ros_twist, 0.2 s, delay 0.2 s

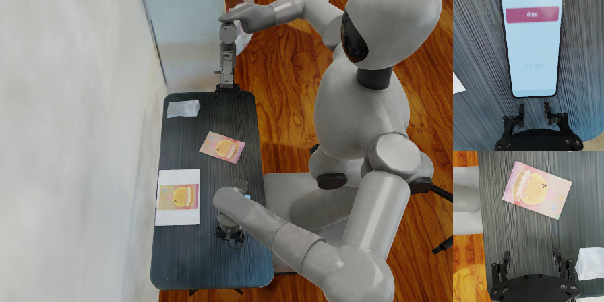R 366 -239 111, 0 40 -92, 100 0 1, 70. L 370 267 31, 0 0 -100, -97 23 0, 33. Camera 386 589 1068, -1 -53 -85, -100 2 0

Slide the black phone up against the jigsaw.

right_twist: {linear: {x: -0.045, y: 0.014, z: -0.023}, angular: {x: -0.15, y: -0.06, z: 0.52}}
right_gripper: {position: 0.070}
left_twist: {linear: {x: -0.012, y: -0.039, z: -0.020}, angular: {x: 0.00, y: -0.01, z: -0.01}}
left_gripper: {position: 0.043}
